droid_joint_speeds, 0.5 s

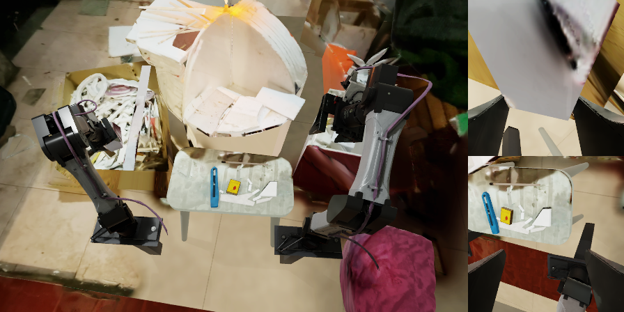R joints -13 82 102 -90 -23 -4, 246 -299 723, 39 31 -87, -2 -94 -34, 87. L joints 33 122 65 -9 12 -7, 364 497 368, 44 4 -90, 55 -80 23, 65. Camera -193 -49 1389, 46 1 -89, 6 -100 2

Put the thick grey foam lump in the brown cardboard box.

[0.02, 0.04, 0.08, 0.03, 0.14, -0.04, 0.00, 0.05, 0.35, 0.27, 0.13, -0.12, 0.09, 0.72]
